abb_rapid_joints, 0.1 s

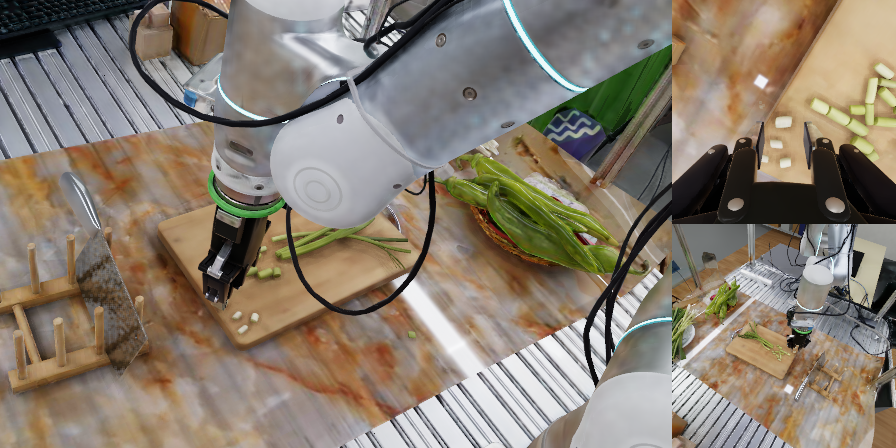R joints 19 -16 10 135 -5 60 -1, 438 121 52, 0 0 -100, 56 -83 0, 32. Camera -18 467 793, 48 -53 -70, -54 -81 24
MoveAbsJ [19.1,-15.6,9.6,134.5,-5.1,60.0,-1.0], vmax, fine, tool0;
g_MoveTo 32.1;

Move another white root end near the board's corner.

MoveAbsJ [19.2,-16.4,9.4,134.5,-5.5,60.8,-0.9], vmax, fine, tool0;
g_MoveTo 31.9;
